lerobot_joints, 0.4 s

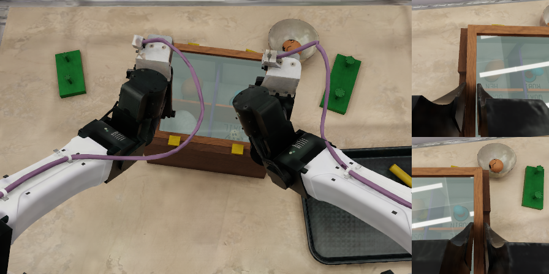R joints 41 91 56 1 43 25, 384 -120 148, 89 -14 -43, -15 -99 0, 15. L joints -35 95 58 9 -23 -12, 418 90 147, 89 -13 -44, -15 -99 0, 15. Camera 0 2 855, 40 0 -92, -1 -100 0
{"right_j1.pos": 40.5, "right_j2.pos": 90.9, "right_j3.pos": 55.6, "right_j4.pos": 0.5, "right_j5.pos": 42.8, "right_j6.pos": 25.5, "right_grip.pos": 16, "left_j1.pos": -35.1, "left_j2.pos": 95.3, "left_j3.pos": 58.1, "left_j4.pos": 9.3, "left_j5.pos": -23.3, "left_j6.pos": -11.6, "left_grip.pos": 17}

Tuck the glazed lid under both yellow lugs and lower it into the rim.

{"right_j1.pos": 37.2, "right_j2.pos": 95.6, "right_j3.pos": 63.4, "right_j4.pos": -10.5, "right_j5.pos": 36.3, "right_j6.pos": 29.1, "right_grip.pos": 0, "left_j1.pos": -32.8, "left_j2.pos": 100.4, "left_j3.pos": 66.9, "left_j4.pos": -3.2, "left_j5.pos": -19.7, "left_j6.pos": -14.2, "left_grip.pos": 0}
